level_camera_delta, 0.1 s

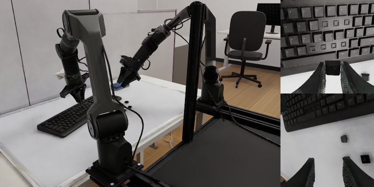R -85 341 1010, -58 71 -40, 44 69 58, 30. L -256 378 911, 7 97 24, 46 -25 85, 15. Camera 480, 0 36 93, 100 0 0

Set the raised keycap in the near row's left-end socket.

R505514504526500502501 L484523501483494510493
